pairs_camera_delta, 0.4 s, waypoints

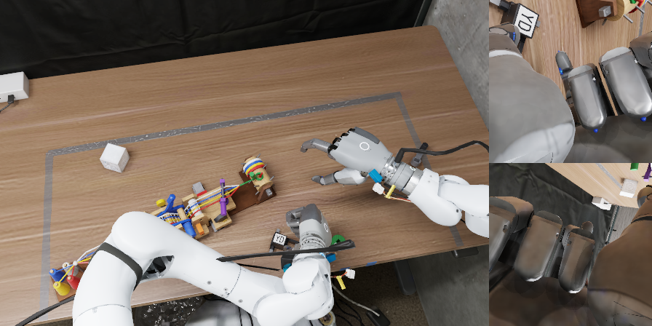R 153 0 1027, -55 14 82, 37 92 9, 57, tips -69 -129 234, -66 -198 235, -30 -145 134, -9 -147 131, 10 -153 122. L 108 173 1087, -59 11 80, 40 -82 41, 46, tips -65 141 225, -64 197 226, -30 153 127, -9 155 123, 10 161 115. Camera 1131, 0 -47 -88

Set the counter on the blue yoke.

R: position x=+49 y=-2 z=+0 rotation rx=-0.9 ry=+2.9 rz=+8.6 grip=+3 thumb thumb_x=+0 thumb_y=-1 thumb_z=+0 index index_x=+0 index_y=+1 index_z=+0 middle middle_x=+0 middle_y=+0 middle_z=+0 ring ring_x=+0 ring_y=+0 ring_z=+0 | L: position x=-9 y=+8 z=+25 rotation rx=+0.7 ry=-0.2 rz=-1.6 grip=+4 thumb thumb_x=+0 thumb_y=+0 thumb_z=+0 index index_x=+0 index_y=+0 index_z=+0 ring ring_x=+0 ring_y=+0 ring_z=+0
